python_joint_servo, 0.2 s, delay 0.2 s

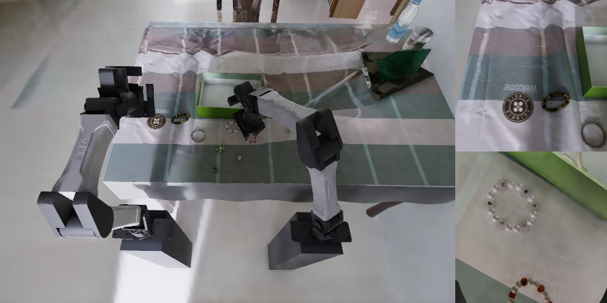R joints 33 122 97 -50 1 3, 358 -73 49, 22 13 -97, 50 -87 0, 38. L joints 0 72 71 -41 1 0, 337 302 234, 75 -2 -66, -2 -100 1, 74. Camera -181 8 886, 49 1 -87, 2 -100 0
right.servo_j([0.571, 2.130, 1.689, -0.874, 0.013, 0.050])
right.gripper.move(0.038)
left.servo_j([0.002, 1.257, 1.243, -0.714, 0.015, 0.006])
left.gripper.move(0.074)

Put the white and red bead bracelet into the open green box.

right.servo_j([0.515, 2.112, 1.858, -0.640, 0.086, 0.375])
right.gripper.move(0.000)
